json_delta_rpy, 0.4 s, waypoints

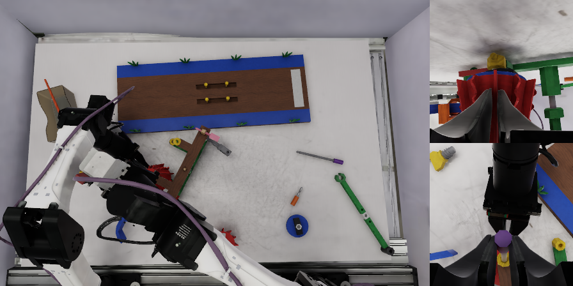R 330 189 225, 49 67 -56, 82 -57 5, 13. L 347 189 53, -29 -41 -86, 75 -66 7, 3. Camera 310 -6 841, 13 -1 -99, 0 -100 1

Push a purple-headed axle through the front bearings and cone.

{"right": {"position": {"x": -0.7, "y": -1.6, "z": -4.2}, "rotation": {"roll": -0.4, "pitch": 0.3, "yaw": -0.5}, "grip": 0.13}, "left": {"position": {"x": -0.1, "y": 0.3, "z": -1.2}, "rotation": {"roll": 0.0, "pitch": 0.2, "yaw": 0.1}, "grip": 0.00}}
